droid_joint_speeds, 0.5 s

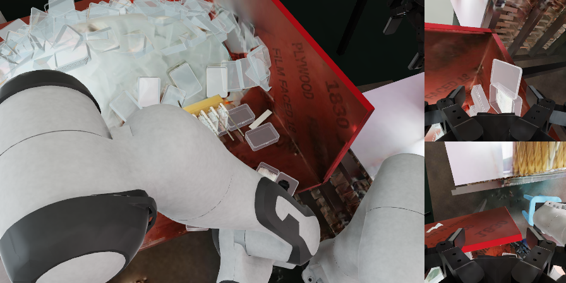R joints 54 -71 -38 -134 -37 71 71, 286 -415 430, -1 1 -100, -100 -1 1, 85. L joints -65 20 -15 -141 128 132 -113, 183 -206 66, 65 -54 -54, -42 33 -84, 85. Camera -111 29 900, 50 -11 -86, -22 -98 0

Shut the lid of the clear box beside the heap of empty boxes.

[0.00, 0.00, 0.00, 0.00, 0.00, 0.00, 0.00, 0.00, 0.00, 0.06, 0.00, 0.04, 0.01, -0.02, -0.01, 0.00]
